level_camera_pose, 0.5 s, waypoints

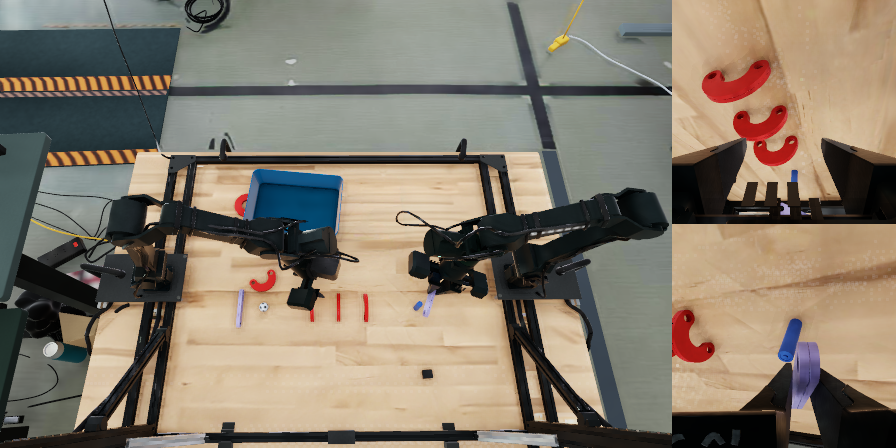R 237 947 240, -31 90 -30, 94 25 -23, 9. L -22 956 264, 43 88 -18, 26 7 96, 64. Camera 1036, 1 92 40, 100 -1 0
R559737310469590470594525477009 L494739316543588482526507596064

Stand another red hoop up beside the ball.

R561739310476588460597518482000 L488740317530595488537500593076
